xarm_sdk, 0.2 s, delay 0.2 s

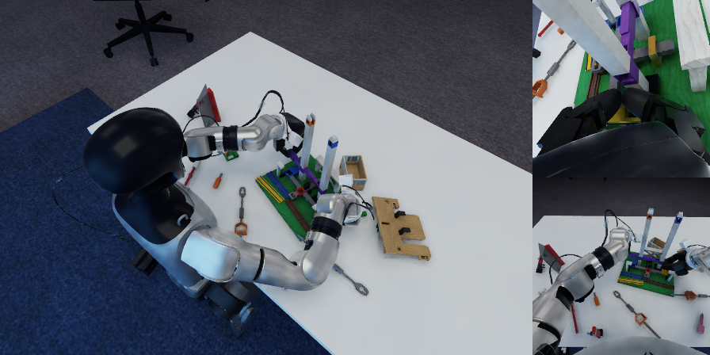R 336 -158 38, -14 82 -56, 86 -18 -48, 0, tips -11 82 124, -10 90 123, -49 43 59. L 398 3 65, -13 -14 -98, 96 -26 -9, 15, tips 6 71 125, 7 92 131, 46 40 57. Camera -106 -358 794, 43 39 -81, 67 -74 0
right.set_servo_cartesian([336.4, -158.2, 38.1, -139.5, -42.9, 48.1])
right.set_gripper_position(0)
right.move_thumb(-10.7, 82.1, 124.0)
right.move_index(-10.2, 89.9, 122.5)
right.move_middle(-49.1, 43.0, 59.4)
left.set_servo_cartesian([398.2, 2.9, 64.6, -174.8, 9.9, 75.7])
left.set_gripper_position(128)
left.move_thumb(5.7, 70.6, 124.6)
left.move_index(6.9, 92.1, 130.6)
left.move_middle(45.7, 40.0, 57.4)

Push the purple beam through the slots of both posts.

right.set_servo_cartesian([336.6, -154.9, 39.1, -139.0, -43.8, 48.8])
left.set_servo_cartesian([395.9, -3.5, 64.6, -174.5, 17.5, 75.7])
left.set_gripper_position(0)
left.move_thumb(5.6, 70.8, 124.5)
left.move_index(7.1, 92.8, 130.9)
